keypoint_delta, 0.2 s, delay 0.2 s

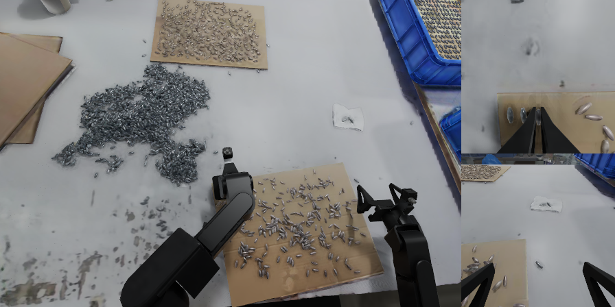R 502 727 226, -7 35 93, 100 -1 8, 99. L 69 799 241, -5 96 27, 98 0 17, 5. Camera 820, 9 91 40, 100 -10 0

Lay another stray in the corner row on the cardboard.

R501502499505500500496500500 L497499501496499501506499503
